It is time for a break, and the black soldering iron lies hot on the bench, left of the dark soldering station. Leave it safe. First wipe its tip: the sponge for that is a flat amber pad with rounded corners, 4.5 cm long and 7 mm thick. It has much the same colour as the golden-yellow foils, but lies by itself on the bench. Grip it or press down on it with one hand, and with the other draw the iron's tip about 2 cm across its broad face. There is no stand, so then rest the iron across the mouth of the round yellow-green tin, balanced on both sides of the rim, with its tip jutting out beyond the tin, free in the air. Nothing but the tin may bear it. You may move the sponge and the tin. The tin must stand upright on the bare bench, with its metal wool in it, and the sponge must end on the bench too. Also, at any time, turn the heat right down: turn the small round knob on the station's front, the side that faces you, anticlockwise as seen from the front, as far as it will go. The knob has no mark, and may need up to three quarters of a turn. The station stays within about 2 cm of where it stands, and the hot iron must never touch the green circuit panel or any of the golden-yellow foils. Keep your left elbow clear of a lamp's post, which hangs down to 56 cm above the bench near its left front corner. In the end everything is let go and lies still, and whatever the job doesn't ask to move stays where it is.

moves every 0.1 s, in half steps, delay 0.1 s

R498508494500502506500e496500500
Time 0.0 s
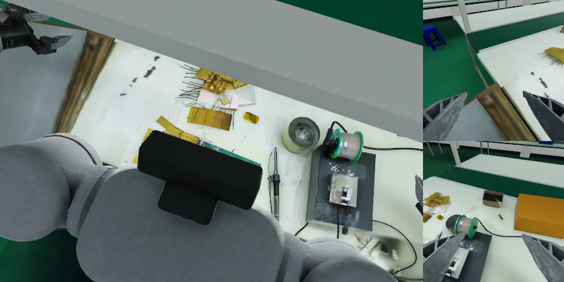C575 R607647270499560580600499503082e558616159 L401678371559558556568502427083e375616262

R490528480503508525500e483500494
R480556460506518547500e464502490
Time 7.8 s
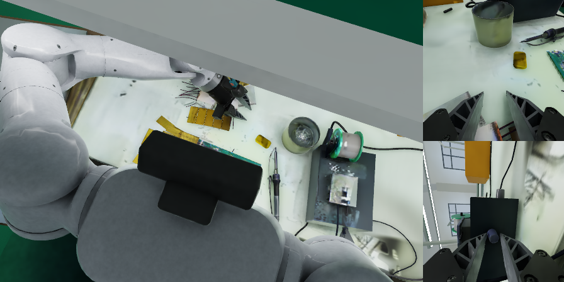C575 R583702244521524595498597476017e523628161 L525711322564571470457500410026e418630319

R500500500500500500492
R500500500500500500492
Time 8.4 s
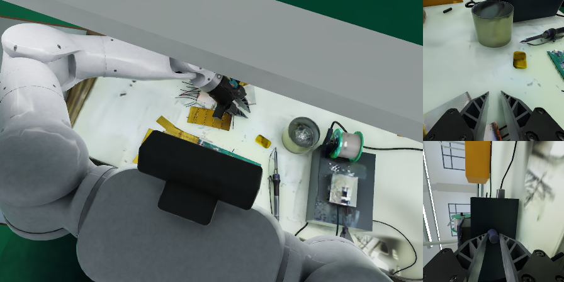C575 R583702244521524595504597474016e523628162 L525711322564571470457500410017e418630319

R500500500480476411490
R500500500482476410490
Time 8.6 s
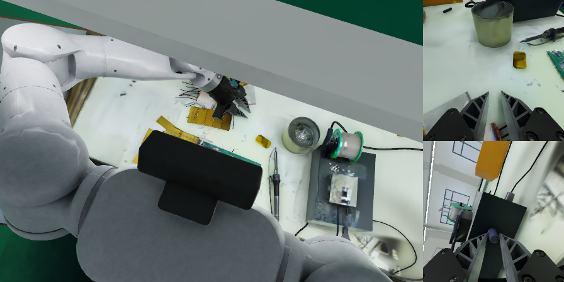C575 R583702244521525595536588469016e522629162 L525711322564571470457500410017e418630319

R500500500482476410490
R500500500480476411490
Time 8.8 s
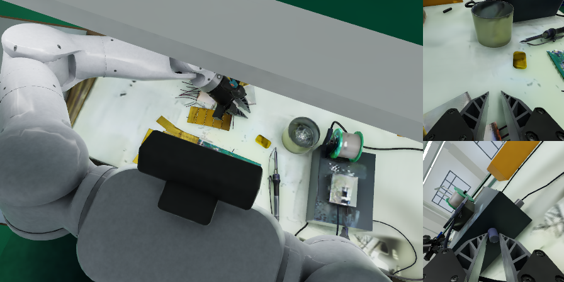C575 R583702244520524595565569468016e522629162 L525711322564571470457500410017e418630319

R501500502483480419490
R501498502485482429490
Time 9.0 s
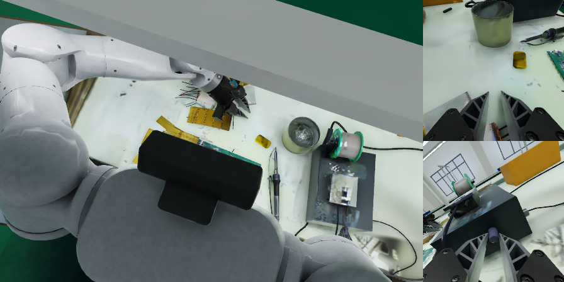C575 R583702244520525595586542471015e521630163 L525711322564571470457500410017e418630319

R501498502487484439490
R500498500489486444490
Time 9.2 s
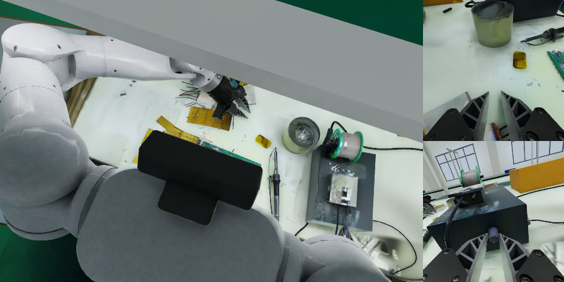C575 R583702244520525595595517475014e520631164 L525711322564571470457500410017e418630319

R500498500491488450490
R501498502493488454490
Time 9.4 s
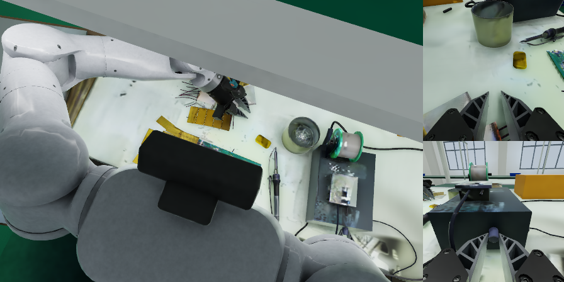C575 R583702244520525595598497480014e518632164 L525711322564571470457500410017e418630319

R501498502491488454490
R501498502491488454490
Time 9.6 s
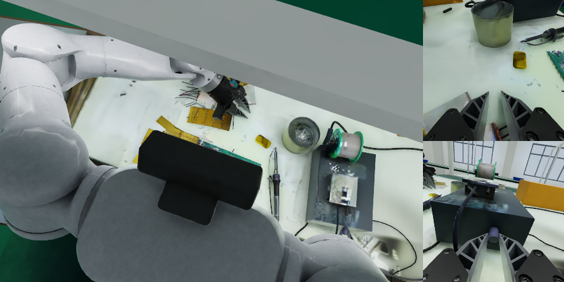C575 R583702244520525595597479485014e516634166 L525711322564571470457500410017e418630319

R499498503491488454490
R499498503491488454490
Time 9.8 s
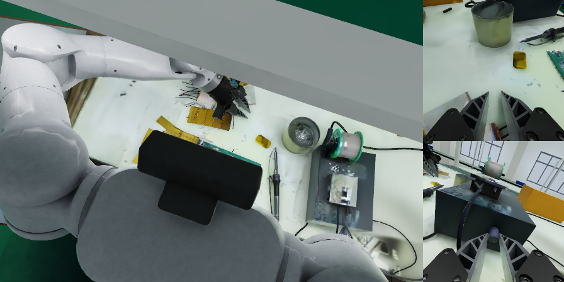C575 R583702244520525595592463490014e513636168 L525711322564571470457500410017e418630319

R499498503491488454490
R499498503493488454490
